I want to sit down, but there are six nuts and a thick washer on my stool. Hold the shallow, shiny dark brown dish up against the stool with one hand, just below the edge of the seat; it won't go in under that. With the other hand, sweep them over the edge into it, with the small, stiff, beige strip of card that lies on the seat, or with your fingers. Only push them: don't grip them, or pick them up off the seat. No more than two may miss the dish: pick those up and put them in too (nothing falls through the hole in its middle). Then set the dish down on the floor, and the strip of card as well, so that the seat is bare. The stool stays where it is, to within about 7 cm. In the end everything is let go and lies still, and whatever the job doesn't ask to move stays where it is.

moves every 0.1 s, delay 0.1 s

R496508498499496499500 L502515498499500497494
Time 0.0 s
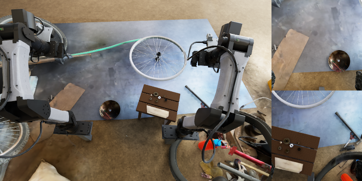C562 R586635362501589545600502494094 L409633374500588548600502497094

R491515497497491498500 L505530496497500494494
R487521495496487497500 L508541495496500492500
R489512497499489497500 L508525498500500492500
R490510497501488496495 L508520500503500491493
R490510497502487495495 L508522500504499490493
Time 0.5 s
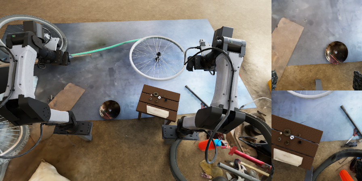C562 R582643361497592538600501504092 L410648372505592540600496496085

R487516495501485495500 L510532497502499489500
R490511497501488496500 L509523499502500490500
R491511498501488496500 L510522502503500490493
R491512498501487496500 L510524502503499490493
R488517496500485495500 L511533499501499488500
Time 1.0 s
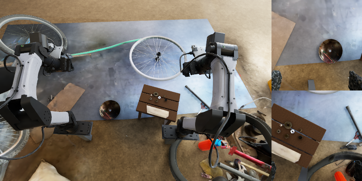C562 R578651358494594534598499519090 L413663370514592536599486497076

R491511497500488496500 L509523500501499490500
R491511498501488496500 L509522501502499490493
R491512498501488496500 L510525502502500489493
R489518495499486495500 L511535498500499488500
R492512496500488495500 L510525500501499490500
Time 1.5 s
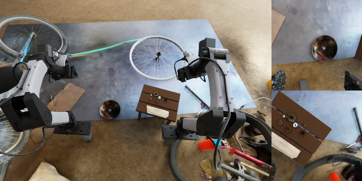C562 R573658356491595529594498535090 L415677367522592532597477499069

R493512497500488495494 L510525502501500489493
R493514497500488495494 L510529503500500489493
R490518495499486495500 L511539499498500487500
R493513496500489496500 L510531499498500489500
R493513496500488495500 L510528501500500489493
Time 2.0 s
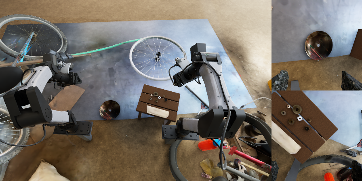C562 R568666354490597523587497549084 L418692365531591528595467501063

R493514497500487495500 L510529503501500489493
R490519495499485495500 L511538499499500487500
R494514496500489496500 L510530499499500489500
R494514496499489496495 L510528501500500489493
R493515497499488496495 L511529503501501489493
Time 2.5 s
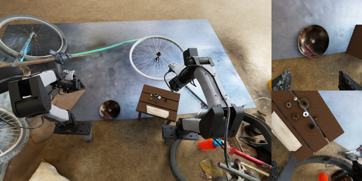C562 R565673353490598519579496561082 L420705364539589525591459504053

R490520495498486495500 L512537499499501488500
R493517496498489496500 L510529498499501489500
R493518496497488496500 L510527500501501489494
R493519497497488495500 L510529502502501489494
R490524495496486495500 L512537497500501487500
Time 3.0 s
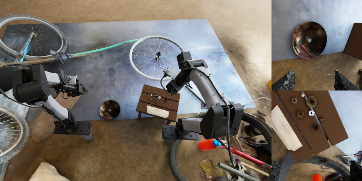C562 R560679351491598515569495573080 L422720364547585523587451506045

R493520496497489496500 L511528496500502489500
R494519496497489496500 L510526499501501489493
R493520496497488495500 L510528501502501489493
R491524494495485495500 L512536497499501487500
R494520495496488495495 L510527498500501489500
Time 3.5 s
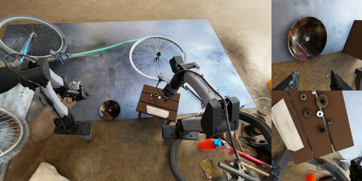C562 R556687349492599510556496583080 L425736360556581517581442511038

R495520496496489496493 L509525504502501489493
R493520495497488495500 L508526509504501489493
R492523493496486495500 L508533507502501488500
R494520494496488496500 L509525502501501489500
R496517495497490496500 L508520502502501489493
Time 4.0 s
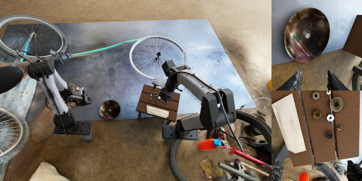C562 R552694347495600504543498590074 L427750359563577514576436513032

R497515496497491496500 L508515503502500490493
R497514494497492496500 L508516501501500490500
R499513494496493496500 L509513498500500490500
R500511494497494496500 L508509498500500491500
R500510495497494497500 L507506498500500491500
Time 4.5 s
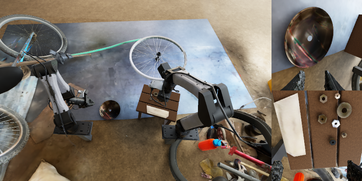C562 R550698347496600503535499594074 L428758360566574514573432512026

R501509494497495497500 L507504498500500491500
R502509493497495497500 L508504497499500492500
R502508493497496497500 L508504496499500492500
R501508493496495497500 L508504495499500492500
R502507493496496497500 L508503495499500492500
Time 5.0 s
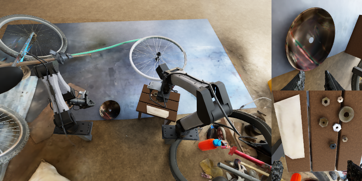C562 R548700347497600502531499595074 L428762360568572514571431512026

R503506493497497497500 L508500496499500492500
R504504494498498497500 L507497496499500493500
R504503494498498497500 L506496496499500493500
R504503493497498497500 L507495495499500493500
R504503493497498497500 L507495495499500493500
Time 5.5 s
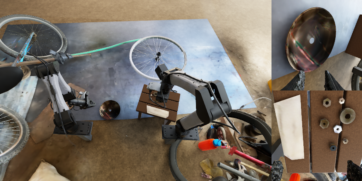C562 R548701347497600502530499595074 L428762360569571514570430512026

R504503493497499497500 L506496494498500494500
R504503494497499498500 L505497494497500495500
R503502495 L504498495497500497500
R502501496 L502498496
R502500496 L501499497
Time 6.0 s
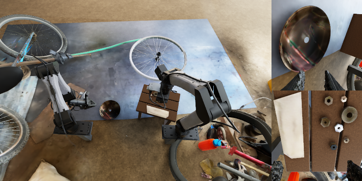C562 R549702347499600501528499596074 L430761359573567514566426512026

R502500496 L500500498
R502500496
R501500497
R501500498
hold
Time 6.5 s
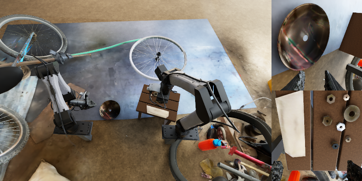C562 R549702346499600500528500596074 L430761359573567513566426513026

hold
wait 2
R497512493 L500513497
R494525485 L499525494
R491534482 L499535492
R487536489504502502500 L498538496503500502500
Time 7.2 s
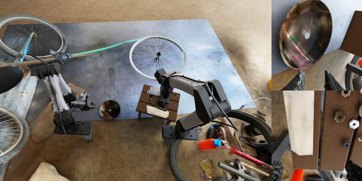C562 R550709337503600493525506597074 L431767355574566511564425516026

R484536497507504503500 L497537500505500503500
R483534501508504504500 L496535503506501503500
R483524506509504505500 L495526505505501503500
R484520513509505506500 L496522506505501503500
R485519516509505506500 L497520508505500503500
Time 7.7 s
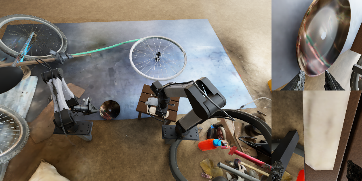C562 R549721331504600493525505597074 L431779354574566512564425515026

R487520515507504505500 L499520505504500503500
R488517512506503505500 L501518503503500502500
R487514513506503505500 L500515505502500502500
R488511513506502505500 L500512506502500502500
R488510512506502505500 L500511506
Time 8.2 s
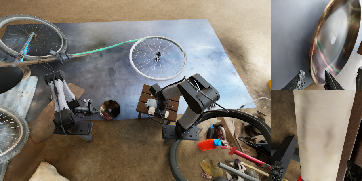C562 R548728331504600495527504596074 L431785354573567513565425514026

R489510511506502505500 L500510504
R489510510505502504500 L501511504
R490509510505502504500 L501510504
R490506510505502504500 L501508504
R490503510505503504500 L501505504
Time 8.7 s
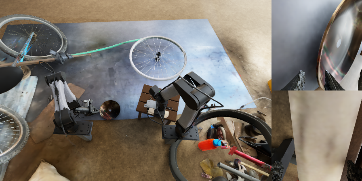C562 R548731331503600496526503596074 L431788355573567514565425513026

R490501510504503504500 L501504503
R491501509504502504500 L501503503
R491501509504502504500 L501503503
R491501509504502504500 L501503503
R493501507503502503500 L501503503
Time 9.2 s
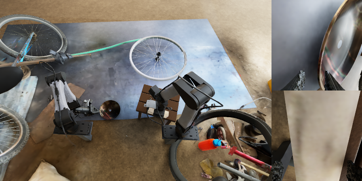C562 R547731332502600498527501596074 L431788355573567514566426513026

R495500505 L501502502
R497500502 L500502501
R497500501
R498500500
hold
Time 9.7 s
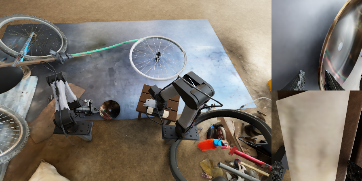C562 R546731333500600500529500596074 L431788356573567514566426513026

hold
hold
R500501501499500501495
R500503502499500500495
R500505502499500500495
R499505503
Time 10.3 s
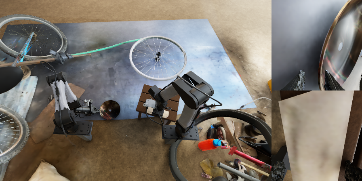C562 R546732333500600499529501596068 L431788356573567514566426513026

R499507502
R500508500
R500510500
R500500500500500500500
hold
R500500500
R501499500
R500498500
R500497501
R500496500
R500495500
R500495500
R500496500
R500496500
R500497500500500500495
R500497500500500500495
R501498499500500500490
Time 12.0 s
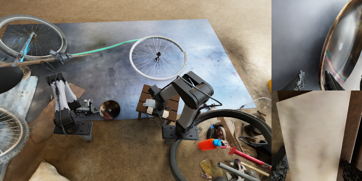C562 R546732333500600499529501596062 L431789356572568514566426513026

R501498499500500500490
R501499499500500500490
R501500499500500500490
R502500498499500499495
R502500498499500499490
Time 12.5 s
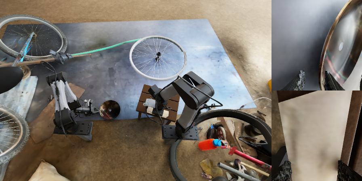C562 R545731334500600500529500596053 L431789356572568514566426513026

R502500498499500499495
R501500499500500500495
R501500499500500500495
R501502499500500500505
R501504500
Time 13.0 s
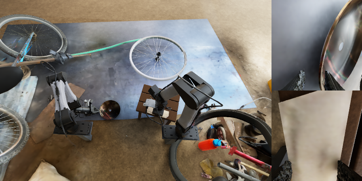C562 R546731333500600499529501596049 L431789356572568514566426513026

R501506500500500500505
R500507500
R500500500
hold
R501500500500500500505
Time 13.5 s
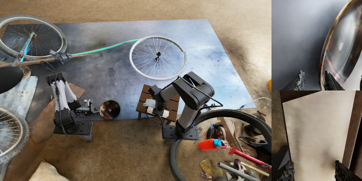C562 R546731333500600499529501596045 L431789356572568514566426513026

R500501500500500500505
R500502500
R500504500500500500506
R501504500
R501504500
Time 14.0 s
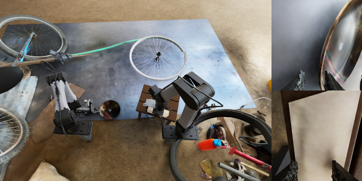C562 R546731333499600499529501596040 L431789356572568514566426513026

R500504500
R500504500
R501504501
R501504501
R500504501
R500504500
R501503500
R501499499
R501494500
R501492500
R501490502499501499500
R501490503499501499514
R501490505499501499513
R500491509500501500517
R499493511501500501510
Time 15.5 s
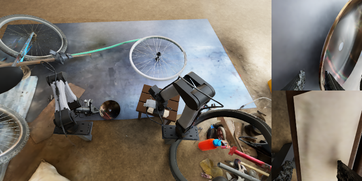C562 R547731332501600497530503595056 L431789356572568514566426513025

R499497510501500501506
R498500508
R497500507
R497499508
R496498509
